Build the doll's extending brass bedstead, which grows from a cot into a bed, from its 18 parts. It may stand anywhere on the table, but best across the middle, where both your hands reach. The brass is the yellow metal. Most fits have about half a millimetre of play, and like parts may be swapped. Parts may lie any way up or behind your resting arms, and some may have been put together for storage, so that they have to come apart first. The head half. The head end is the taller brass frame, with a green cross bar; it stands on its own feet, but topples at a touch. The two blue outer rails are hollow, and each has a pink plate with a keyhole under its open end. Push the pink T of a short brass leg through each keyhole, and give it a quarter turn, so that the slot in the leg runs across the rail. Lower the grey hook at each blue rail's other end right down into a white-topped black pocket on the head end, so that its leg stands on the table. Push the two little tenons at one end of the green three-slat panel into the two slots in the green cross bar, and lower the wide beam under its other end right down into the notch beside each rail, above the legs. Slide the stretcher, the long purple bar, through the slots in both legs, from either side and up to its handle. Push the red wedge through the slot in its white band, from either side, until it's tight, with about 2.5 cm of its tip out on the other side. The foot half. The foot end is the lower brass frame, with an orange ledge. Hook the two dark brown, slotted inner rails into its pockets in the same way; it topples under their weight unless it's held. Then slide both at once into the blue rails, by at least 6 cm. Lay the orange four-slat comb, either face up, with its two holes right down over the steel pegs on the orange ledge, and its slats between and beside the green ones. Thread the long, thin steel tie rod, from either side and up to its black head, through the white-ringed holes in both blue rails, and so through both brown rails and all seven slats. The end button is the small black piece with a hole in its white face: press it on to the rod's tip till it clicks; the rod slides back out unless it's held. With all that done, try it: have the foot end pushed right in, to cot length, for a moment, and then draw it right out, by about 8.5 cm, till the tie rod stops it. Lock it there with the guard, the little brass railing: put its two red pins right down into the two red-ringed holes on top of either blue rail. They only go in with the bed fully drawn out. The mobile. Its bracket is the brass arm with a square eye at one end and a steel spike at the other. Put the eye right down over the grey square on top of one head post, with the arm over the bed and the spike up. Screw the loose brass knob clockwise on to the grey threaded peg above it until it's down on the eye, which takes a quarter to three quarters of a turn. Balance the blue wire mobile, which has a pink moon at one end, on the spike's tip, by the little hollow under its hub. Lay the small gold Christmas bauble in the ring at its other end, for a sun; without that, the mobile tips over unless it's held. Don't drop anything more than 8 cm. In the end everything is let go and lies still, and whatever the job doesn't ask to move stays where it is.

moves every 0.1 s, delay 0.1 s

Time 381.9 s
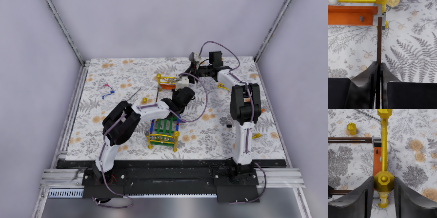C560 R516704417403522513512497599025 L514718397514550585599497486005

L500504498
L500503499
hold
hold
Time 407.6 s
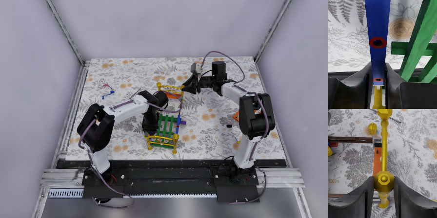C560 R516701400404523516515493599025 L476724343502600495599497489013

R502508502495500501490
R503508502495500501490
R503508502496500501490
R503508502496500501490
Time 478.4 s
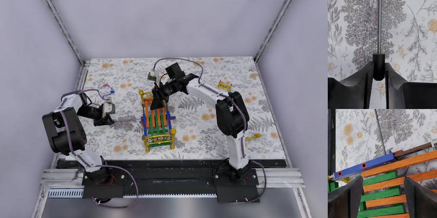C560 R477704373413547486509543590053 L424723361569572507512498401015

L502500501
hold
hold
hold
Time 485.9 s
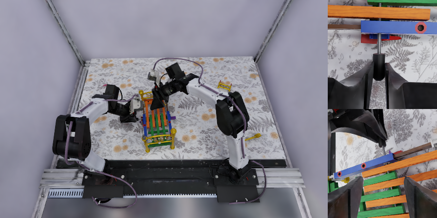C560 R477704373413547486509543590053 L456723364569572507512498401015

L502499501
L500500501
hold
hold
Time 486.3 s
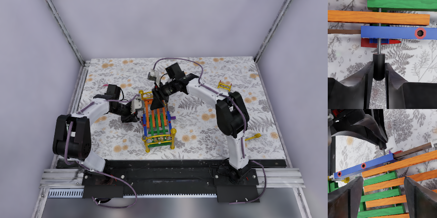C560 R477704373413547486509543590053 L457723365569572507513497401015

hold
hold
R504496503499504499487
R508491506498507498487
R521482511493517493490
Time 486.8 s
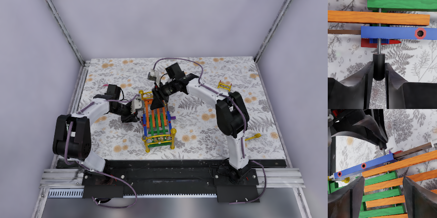C560 R477704373413547486510545589040 L457723365569572507513498401015

R533473515490527489500
R545471516487536485500
R553469516486542484500
R556478512483545483500
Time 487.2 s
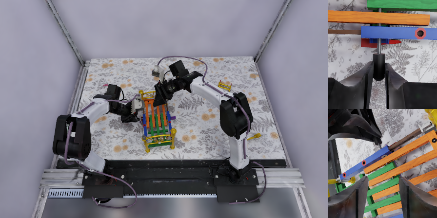C560 R484698377416555501535551579040 L457723365569572507513498401015

R555491509480546482500
R555505506478547482500
R557512504477547482500 L500500500
R558515501478548483500 L502500501
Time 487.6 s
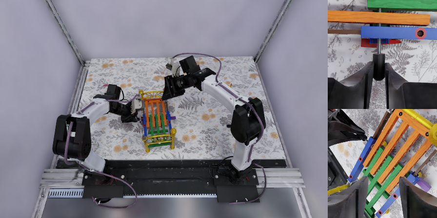C560 R497696378430569520568555548040 L457723365569572507513498401015

R559512500480549484500 L504500501
R559512498482549484500 L507500501
R559513496483550484500 L509500501
R560516494485550483500 L510500501
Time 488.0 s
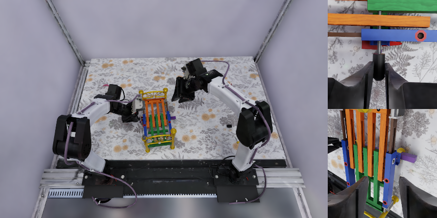C560 R511701377454583531587548499040 L458722365568573507512499401015

R562519492485550482500 L510500501
R564520489487550481500 L510500501
R566520488488551480500 L510500501
R569521485490551478500 L507500501
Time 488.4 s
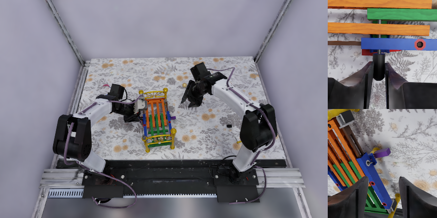C560 R522706375477592532585535461040 L461722365568573508512500401015

R571521482492551477500 L505501501
R574520480494550474500 L504501500
R576519477496549472500 L503501500
R578517475498548469500 L503501500
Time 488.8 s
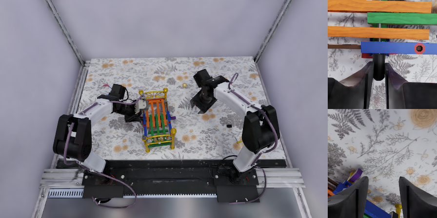C560 R536714371507596526565515426040 L461722365568573508512500401015

R580515471500547466500 L503501500
R582514468503544463500 L503500500
R584512467504542459500 L502500501
R576511469505534461500 L502501501
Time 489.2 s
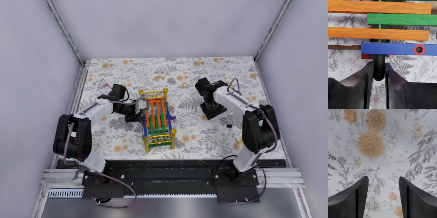C560 R552722365539591515533502405040 L461722365568573508513499401015

R568510473505527463500
R552506480503517470500
R539500486501510477500
R528494492501504483500
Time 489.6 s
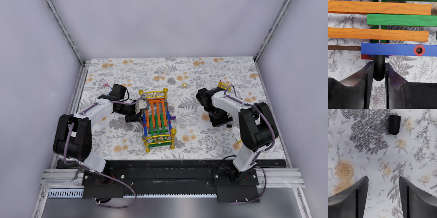C560 R564727361560579508510502401040 L462722365568573508513499401015

R524491492499502486500
R522492491498500487500
R521493490497500488500
R519493491496499489500
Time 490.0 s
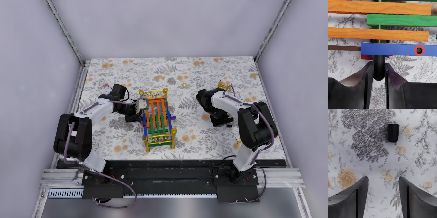C560 R566726361564577508509503400040 L462723365568573507513498401015

R515494493497499491500
R511495496498499493500
R507497498499499496500
R503499499
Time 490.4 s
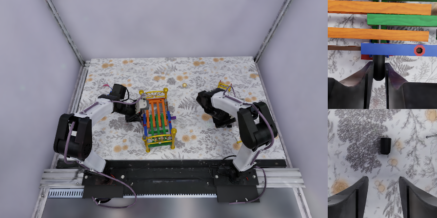C560 R570724359570572507510500400040 L462723365568573507513498401015

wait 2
R499501501
R499501501
R498501501
R498501501
R498501501
R498501501
R498501501
R499505505502500502500
R501508509503500502500
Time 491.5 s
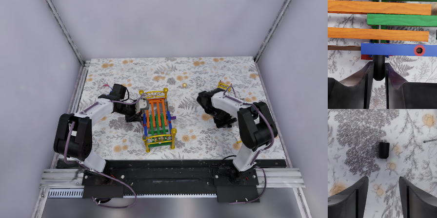C560 R570724359570571507510500400040 L462723365568573507513498401015

R508515509503501502500
R513518508502502501500
R515519506501503500500
R510513506
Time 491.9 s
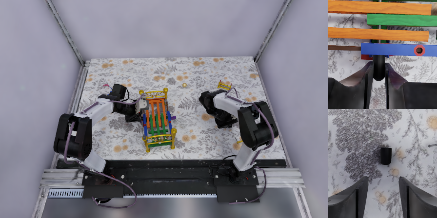C560 R574730360569572504507500400040 L462723365568573507513498401015

R507510506
R507508505
R509508504
R509507504
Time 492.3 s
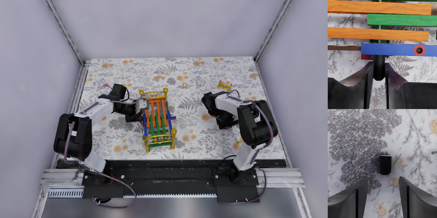C560 R576733360569572504506500400040 L462723365568573507513498401015

R507504506
R506503505502500499500
R506502504
R508503501501501498500
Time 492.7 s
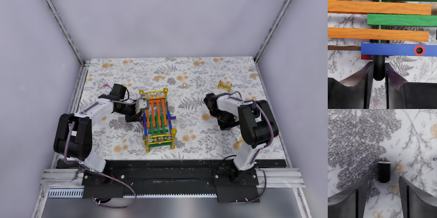C560 R578734360568573504506500400040 L462723365568573507513498401015

R507503500
R505501502
R504500503
R503500503
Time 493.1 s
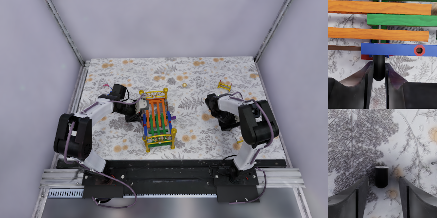C560 R579735359569573503505499400040 L462723365568573507513498401015

R503500503
R503499503
R503499503
R502499502
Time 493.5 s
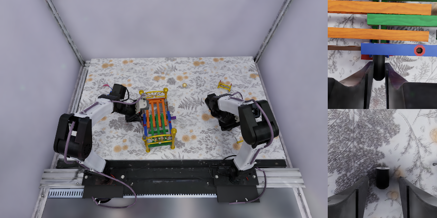C560 R579735359569572503505500400040 L462723365568573507513498401015

hold
hold
R500500500499500500460
R499500500499500500460
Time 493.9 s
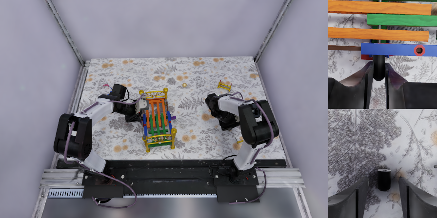C560 R580735360570571504505500400027 L462723365568573507513498401015

R499500500499500500473
R499500500500500501485
R499500500500500501485
R499500500500500501485
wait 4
R499497500 L501499500
R499494500 L501499500500501500490
R499484500 L504498502500503500490
R499474499 L507497503500505500490
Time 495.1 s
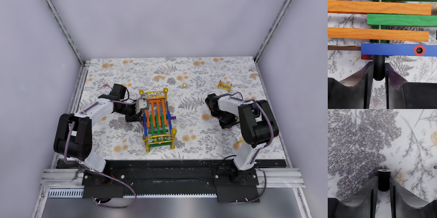C560 R580734359570571503505499400016 L462723366568573507512498401015

R499468500 L510497504500507500490
R498464502 L511497503501508499490
R498472501 L512498502500509499490
R499480499 L513498501500509499490
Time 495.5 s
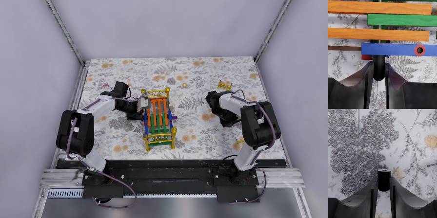C560 R580728360570571503506499400016 L464722368568573504508498400015

R499488499 L514497500500509499490
R498490501 L514498499500510499490
R498490502 L514498498499510499490
R498490503 L514498497499510499490
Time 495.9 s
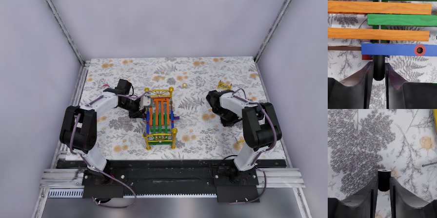C560 R580727359571571502506497400016 L467722370568574500501499400015

R498491503503500501490 L511498495499508499490
R498493503 L510498493498508499490
R498497501 L510498493498508499490
L510499493497507499490
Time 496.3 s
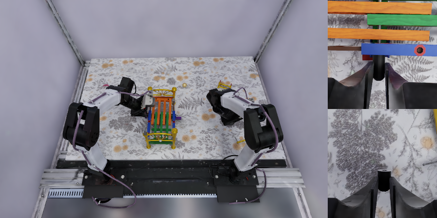C560 R580725360570571504506500400016 L469722372567574497495500400015

L510500492497508499490
L510500491497508499490
L509500491497507499490
L507500489497506499490
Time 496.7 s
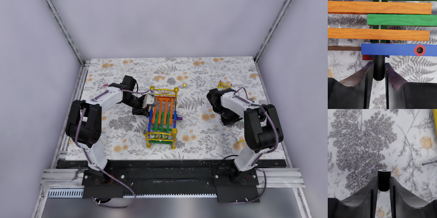C560 R580725359570571504506500400016 L471722373567574494491501400015

L505500488497504499490
L504500488497504499490
L504500488497503499490
L504500488496503499490
L504500489497503499490
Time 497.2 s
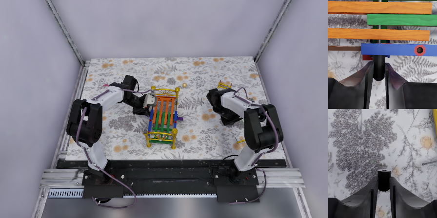C560 R580725359570571504506500400016 L471722373567574494490501401015

L504500489497503499490
L502500490496502499490
L501500491496501499490
L500500493496500499490
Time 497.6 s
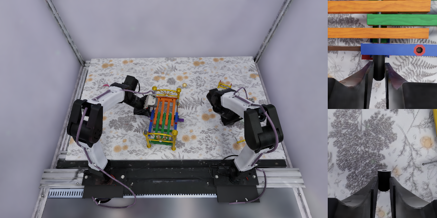C560 R580725359570571504505500400016 L472722372567574492487501401015

L500500495497500499490
L499500497
L500500498
hold
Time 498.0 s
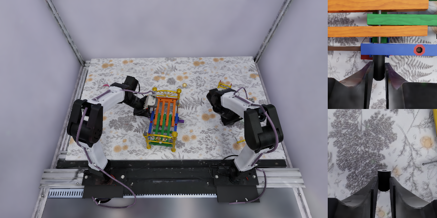C560 R580725359570571504505500400016 L472722371567573490487499401015

hold
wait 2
R495501497494495504490
R489501494488490508490
R478501495483480514490
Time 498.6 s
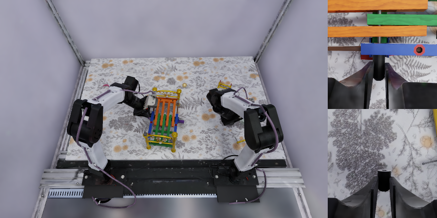C560 R578725359567574503509496401016 L472722370568573490486498401015

R469499497480472518490
R463499498480465521490
R460499499481461523490
R458499500483457524490
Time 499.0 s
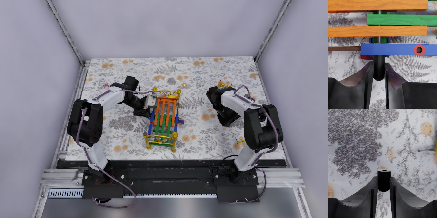C560 R571726357554584502533481407016 L472722370568573490486498401015

R458498502486454524490
R458495505490453524490
R459494507493452524490
R459492508496451523490
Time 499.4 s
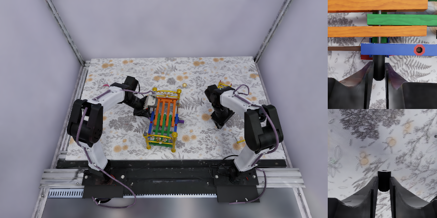C560 R560727354531595504573479435016 L472722370568573490486498401015

R460492510498450523490
R461490511502449523490
R461489513504449523490
R462488514507449522490
